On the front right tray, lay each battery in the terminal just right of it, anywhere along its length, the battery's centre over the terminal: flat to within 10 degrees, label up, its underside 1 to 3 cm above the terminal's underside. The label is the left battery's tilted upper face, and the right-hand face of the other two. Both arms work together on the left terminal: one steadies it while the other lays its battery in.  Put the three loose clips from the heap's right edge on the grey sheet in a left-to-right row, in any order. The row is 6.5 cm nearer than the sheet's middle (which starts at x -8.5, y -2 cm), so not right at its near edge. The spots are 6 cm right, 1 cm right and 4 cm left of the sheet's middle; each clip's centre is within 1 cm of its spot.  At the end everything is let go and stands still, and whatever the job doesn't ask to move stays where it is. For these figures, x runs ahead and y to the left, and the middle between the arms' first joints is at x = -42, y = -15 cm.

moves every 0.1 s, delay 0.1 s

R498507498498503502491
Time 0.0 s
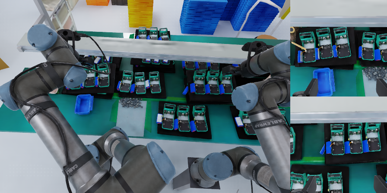C557 R608649378501587550600502495087 L427648387501586551600501496088

R496513496496505504491
R492531491490512510491
R488543488486517514500
R485559483481523518500
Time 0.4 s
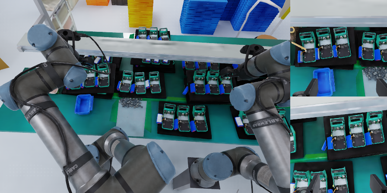C557 R605659375497591541597512481078 L427648387501586551600501496088

R482565481479526520500
R481569480477528522500
R481568481477528522500
R481568481478527522500
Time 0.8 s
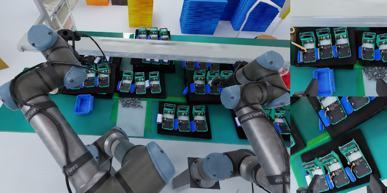C557 R598683369481597518579526445078 L427648387501586551600501496088

R481568481478527522500
R480568481478528522500
R481567481477528522500
R481568480477528522500
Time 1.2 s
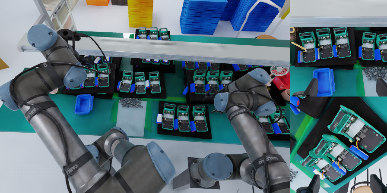C557 R591708362457590502546524414078 L427648387501586551600501496088

R481567481477527522500
R482560483480524519500
R484553485482522517500
R489537490488516512500
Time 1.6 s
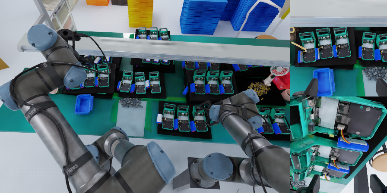C557 R584731355435576498512507401078 L427648387501586551600501496088

R493526492491511509500
R497511497496504504500
R499505498
hold
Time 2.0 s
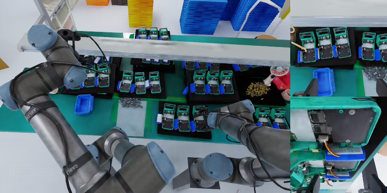C557 R582737353429571498502500400078 L427648387501586551600501496088

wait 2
R500502500
R500503500
R501506500500500502500
R501508499
R501509499500501503500
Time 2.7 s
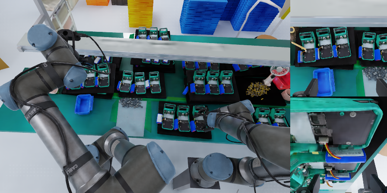C557 R583739354428569498502500400078 L427648387501586551600501496088

R501509499500501502500
R501509499
R500509499
R500509499
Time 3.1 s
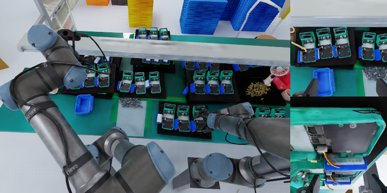C557 R583742353427568499501500400078 L427648387501586551600501496088

R500509499
R500508499
R500508499
R500508499
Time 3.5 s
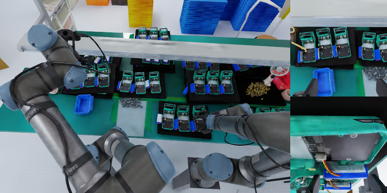C557 R583745353427568499501500400078 L427648387501586551600501496088

R500509499
R500507500
R500505500
R500503499500500501460
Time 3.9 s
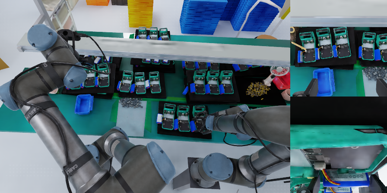C557 R583748353427568499501500400078 L427648387501586551600501496088

R500501499500500501460
R500500499500500501460
R500500500500500500466
R500500500500500500466
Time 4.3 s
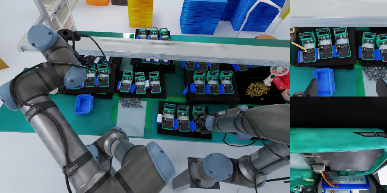C557 R583748353426568499501500400068 L427648387501586551600501496088

R500500500500500500466
hold
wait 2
R500496500500500499490
R500493500
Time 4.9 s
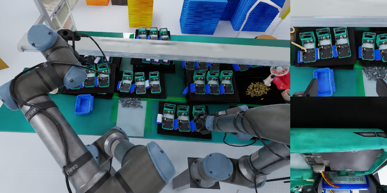C557 R583748353426568499501500400068 L427648387501586551600501496088

R501487501500500493490
R502483501500500489490
R506483503501500478490
R510487503501500472490
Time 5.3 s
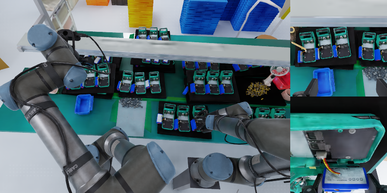C557 R584743353436577499501499400068 L427648387501586551600501496088

R514494505501500462490
R517499504501501457490
R518501506501501453490
R518501506501501453490
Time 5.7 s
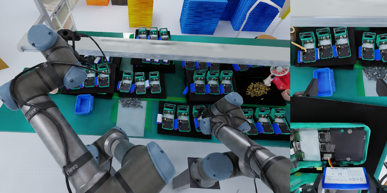C557 R590742355485599499500499400068 L427648387501586551600501496088

R518501506501500454490
R517500506502500454490
R516499505501500458490
R513499505501501462490
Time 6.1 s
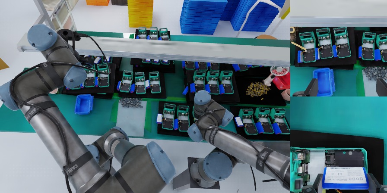C557 R596742356542591499500500400068 L427648387501586551600501496088

R510499504501501474490
R506499503501500482490
R503499501500500492490
R501500501500500497490
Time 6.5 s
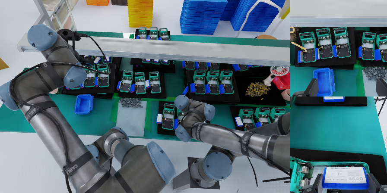C557 R599742357565576499499500400068 L427648387501586551600501496088

hold
hold
hold
hold
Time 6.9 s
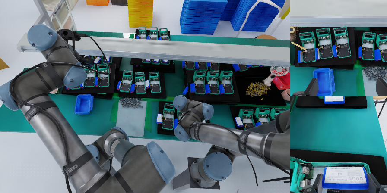C557 R599742357565576499499500400068 L427648387501586551600501496088

R500501500500500498490
R500502500500500496490
R500504500500500493490
R500506500500500492490
R500506500500500491490
R500506501500500491490
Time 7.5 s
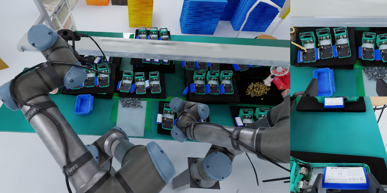C557 R600744357572569499499500400068 L427648387501586551600501496088

R500506501500500493490
R500507501500500495490
R499505500
R499504500
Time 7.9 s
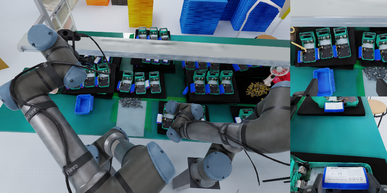C557 R600746357577564499499500400068 L427648387501586551600501496088

R499502501500500500514
R500501500500500500510
R500501500500500500510
R500500500500500500506
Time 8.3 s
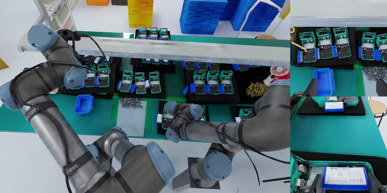C557 R599746357577564499499500400079 L427648387501586551600501496088

hold
hold
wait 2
R500495500
R499490500500500501500
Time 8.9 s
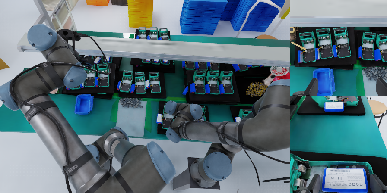C557 R599746357577564499499500400078 L427648387501586551600501496088

R493485500501500508500
R487483500501500515500
R475485499502501527500
R467489498502502536500
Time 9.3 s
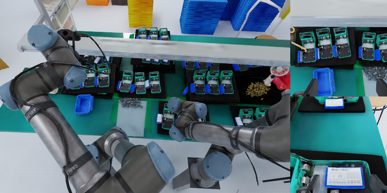C557 R595740357565576499498501400078 L427648387501586551600501496088

R459495498502502544500
R457498497502502547500
R455499497502502548500
R455497497503503548500
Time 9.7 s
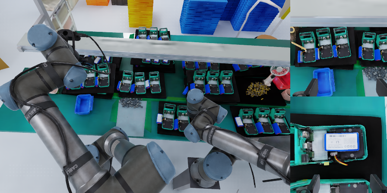C557 R577739357503600502493502400078 L427648387501586551600501496088

R456497498503502548500
R456497498503502549500
R460498498502502543500
R465498497501502538500
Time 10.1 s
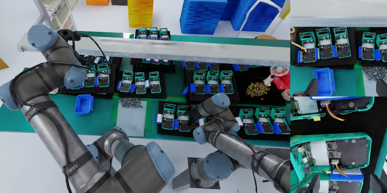C557 R562737357451587507490502401078 L427648387501586551600501496088

R475498497501501527500
R484499498500501519500
R493500499500500508500
R498501499
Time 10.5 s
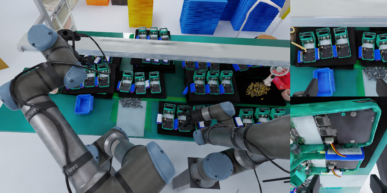C557 R555737356430571508488500401078 L427648387501586551600501496088

hold
hold
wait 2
R500502500500501501500
R500504500500501502500
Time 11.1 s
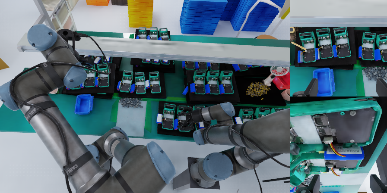C557 R555737356430570508488500401078 L427648387501586551600501496088

R500507500500501505500
R500508500501501506500
R500510500501501506500
R500510499500501504500
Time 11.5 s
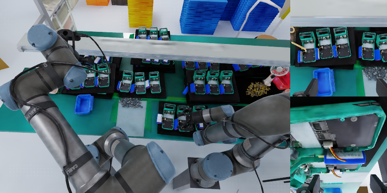C557 R555740356425566510487501401078 L427648387501586551600501496088

R500510499
R500509499
R500509500
R500509500
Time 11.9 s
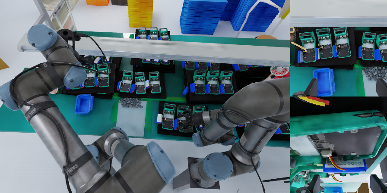C557 R555744356424564510486500401078 L427648387501586551600501496088

R500509500
R500509500
R500507500
R500506500
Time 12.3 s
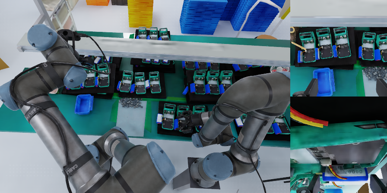C557 R555746356424564510486500401078 L427648387501586551600501496088

R500503500500500500460
R500501500500500500460
R500500500500500500460
R500500500500500500466
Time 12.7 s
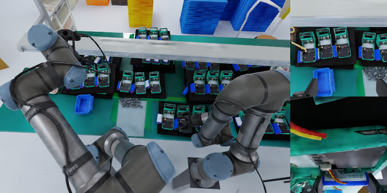C557 R555747356424564510486500401068 L427648387501586551600501496088

R500500500500500500466
R500500500501500500466
hold
hold
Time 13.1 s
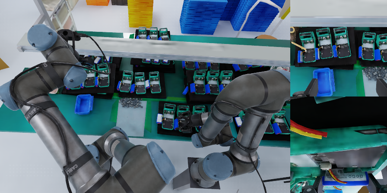C557 R555747356424564511486501401068 L427648387501586551600501496088

hold
hold
hold
R500496500500499499490
R500493500
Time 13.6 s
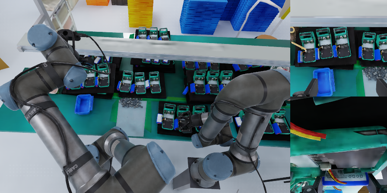C557 R555747356424565510486500401068 L427648387501586551600501496088

R501487501500499495490
R502484501499500491490
R505483501499500482490
R507486501499499475490
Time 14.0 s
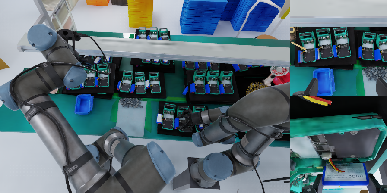C557 R556742356432573509487500401068 L427648387501586551600501496088

R511493502498498465490
R514498502498498460490
R516501502497498457490
R516501502497498457490
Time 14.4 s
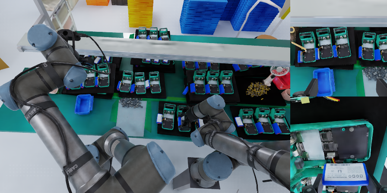C557 R561741356474597504490502401068 L427648387501586551600501496088

R515501502497498457490
R515502502497498457490
R514501502497498461490
R513501502498498465490
